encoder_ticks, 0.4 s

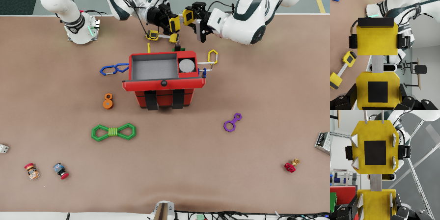R joints 98 14 -10 -145 -139 84 69, 206 60 341, 65 65 39, -38 -16 91, 62. L joints -46 -18 7 -149 -66 103 49, 150 118 329, -64 -66 -38, -38 -16 91, 70. Camera 863 31 1039, -33 -2 -94, -1 100 -2
3164,2209,1930,398,472,3003,2828,62,1530,1845,2128,353,1292,3215,2608,70

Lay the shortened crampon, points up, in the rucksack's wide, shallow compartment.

3164,2212,1932,401,476,3003,2827,22,1530,1848,2127,356,1291,3216,2608,36
